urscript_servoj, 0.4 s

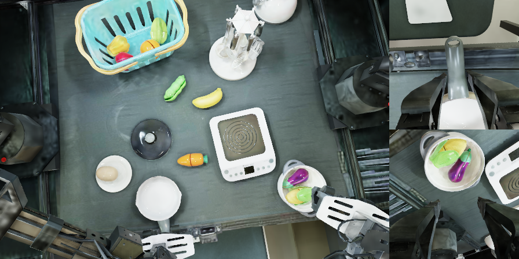R joints 55 2 16 -9 83 -2, -241 -267 153, 24 1 -97, 47 87 12, 50. L joints -41 32 -5 1 64 47, -294 111 24, 4 1 -100, -2 100 1, 26. Camera -132 11 712, 14 -2 -99, -14 -99 0
servoj([0.9659, 0.0362, 0.2711, -0.1502, 1.4443, -0.0408]) # right
rq_move(53) # right
servoj([-0.7168, 0.5659, -0.0845, 0.0213, 1.1136, 0.8189]) # left
rq_move(148) # left

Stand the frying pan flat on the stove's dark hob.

servoj([-0.6161, 0.4943, -0.1935, 0.0112, 1.2661, 1.1394]) # left
rq_move(255) # left
